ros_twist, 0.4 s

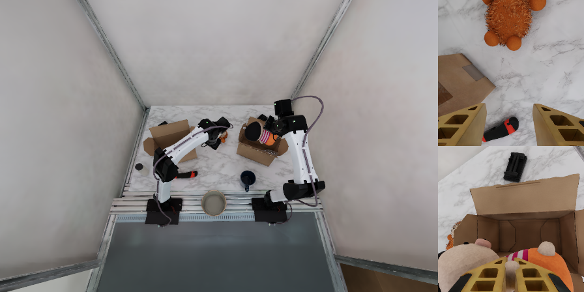R 330 -276 314, 54 -1 -84, -41 -87 -26, 4. L 313 34 183, 30 6 -95, -48 -85 -21, 40. Camera -157 1 984, 49 -1 -87, -1 -100 1

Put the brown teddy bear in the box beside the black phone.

right_twist: {linear: {x: -0.003, y: -0.034, z: -0.100}, angular: {x: -0.06, y: 0.12, z: -0.11}}
right_gripper: {position: 0.000}
left_twist: {linear: {x: 0.033, y: -0.019, z: -0.072}, angular: {x: 0.13, y: 0.03, z: -0.15}}
left_gripper: {position: 0.040}
